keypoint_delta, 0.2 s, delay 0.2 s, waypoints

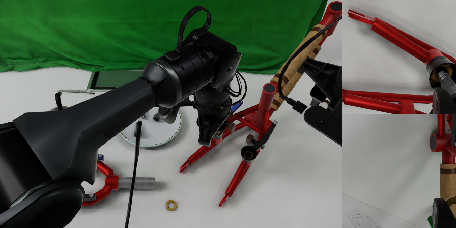R 275 296 291, 18 88 44, -77 -16 62, 23. L 109 402 335, 23 94 26, 30 -32 90, 20. Camera 536, 3 75 67, 100 -3 0

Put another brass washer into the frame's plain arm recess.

R500500500495499503505501497 L502509502495504488502496509
